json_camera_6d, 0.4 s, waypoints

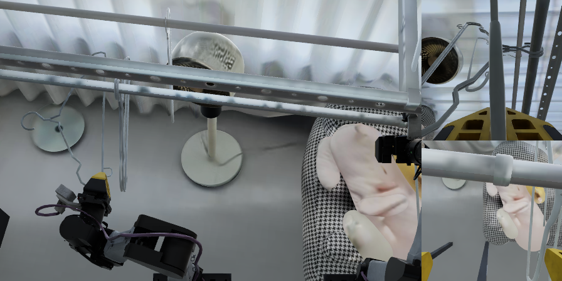R 458 19 1240, 1 -5 100, 100 -1 -1, 94. L -277 94 1336, 15 -89 44, -1 -45 -90, 6. Camera 1445, 0 -43 -90
{"right": {"position": [0.458, 0.019, 1.240], "rotation": [-0.007, -0.999, -0.051, 1.000, -0.007, -0.008], "gripper": 0.094}, "left": {"position": [-0.277, 0.094, 1.336], "rotation": [-0.988, -0.133, 0.079, -0.012, -0.445, -0.895], "gripper": 0.006}}

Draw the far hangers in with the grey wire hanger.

{"right": {"position": [0.458, 0.019, 1.240], "rotation": [-0.007, -0.999, -0.052, 1.000, -0.007, -0.007], "gripper": 0.094}, "left": {"position": [-0.284, 0.094, 1.339], "rotation": [-0.991, -0.114, 0.072, -0.012, -0.454, -0.891], "gripper": 0.000}}
